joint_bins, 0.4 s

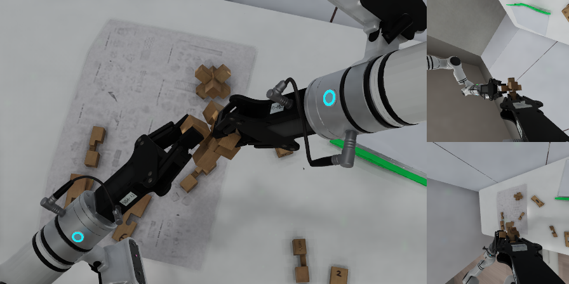R joints 74 82 -94 -74 96 98 57, 341 11 378, -5 57 -82, 0 -82 -58, 19. L joints 11 -105 -45 -91 -11 -50 314, 335 59 359, 72 -57 39, 67 43 -60, 19. Camera 157 -17 949, 28 7 -96, 26 -97 0

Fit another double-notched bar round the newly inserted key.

124 131 130 130 132 129 126 0 127 128 128 129 128 127 128 0
